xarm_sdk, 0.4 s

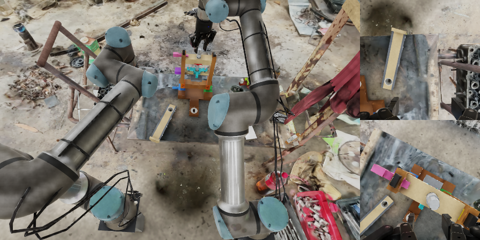R 721 -23 349, -1 2 -100, 46 -89 -2, 45. L 489 270 305, 20 0 -98, 5 100 1, 81. Camera -135 47 1015, 54 1 -84, 6 -100 2
right.set_servo_cartesian([721.0, -22.7, 349.4, -178.9, -0.1, 27.4])
right.set_gripper_position(436)
left.set_servo_cartesian([489.1, 270.2, 305.0, 179.3, 11.5, 177.2])
left.set_gripper_position(788)

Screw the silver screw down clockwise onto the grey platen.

right.set_servo_cartesian([723.3, -21.2, 347.4, -180.1, 0.0, 30.0])
right.set_gripper_position(430)
left.set_servo_cartesian([489.3, 270.0, 305.0, 179.3, 11.5, 177.2])
